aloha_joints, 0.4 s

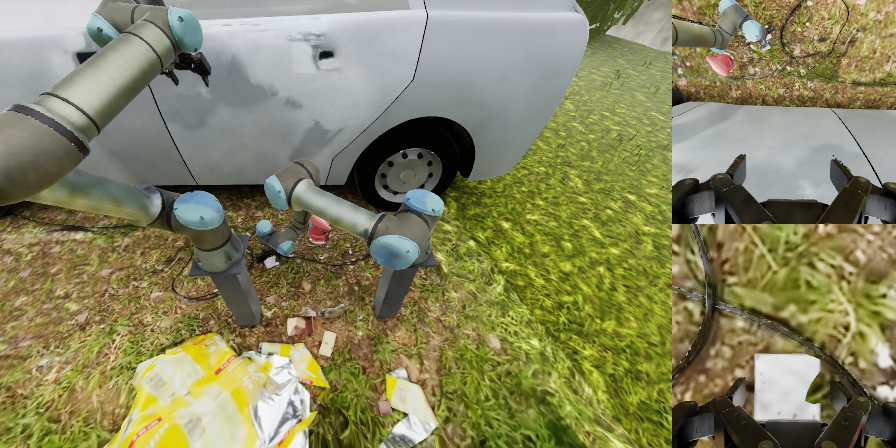R joints 141 2 75 -173 -92 -153, 303 250 8, 9 5 -99, 41 -91 -1, 88. L joints 71 -126 113 -103 -82 -16, 377 376 900, 45 0 -89, 0 100 0, 88. Camera -562 -7 1248, 67 -7 -74, -7 -100 3
[1.244, -2.193, 1.971, -1.806, -1.427, -0.279, 1.00, 2.455, 0.042, 1.301, -3.016, -1.611, -2.668, 1.00]

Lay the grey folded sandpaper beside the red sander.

[1.244, -2.193, 1.971, -1.806, -1.427, -0.279, 1.00, 2.455, 0.049, 1.296, -3.014, -1.610, -2.668, 1.00]
